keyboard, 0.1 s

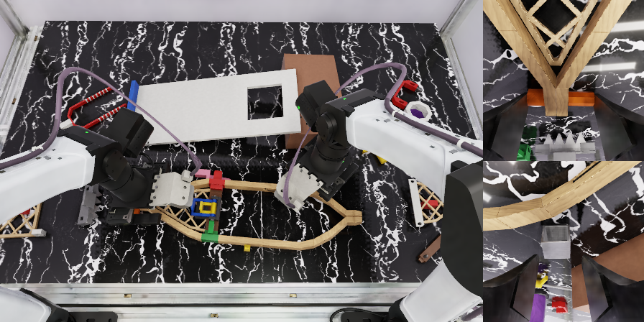R 192 680 324, 0 100 0, -73 0 68, 49. L -205 704 251, 23 97 -1, -7 0 -100, 71. Camera 724, 1 89 45, 100 -1 0

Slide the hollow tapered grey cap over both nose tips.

R> f3 L> x16
